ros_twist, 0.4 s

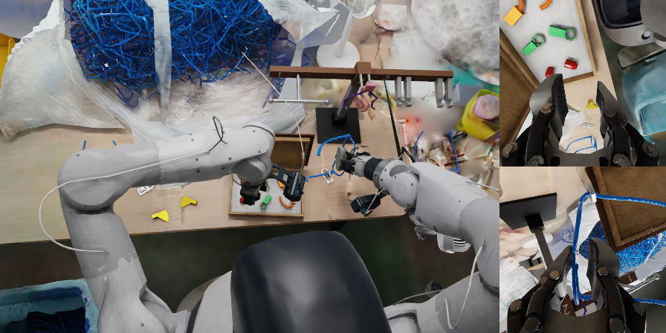R 435 -178 152, 53 48 -69, -28 88 39, 17. L 331 48 123, -12 -3 -99, -96 24 11, 34. Camera 45 54 1144, 34 0 -94, 2 -100 0

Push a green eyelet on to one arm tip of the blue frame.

right_twist: {linear: {x: 0.000, y: 0.000, z: 0.000}, angular: {x: 0.00, y: 0.00, z: 0.00}}
right_gripper: {position: 0.000}
left_twist: {linear: {x: 0.044, y: -0.018, z: -0.020}, angular: {x: 0.04, y: -0.29, z: -0.66}}
left_gripper: {position: 0.036}
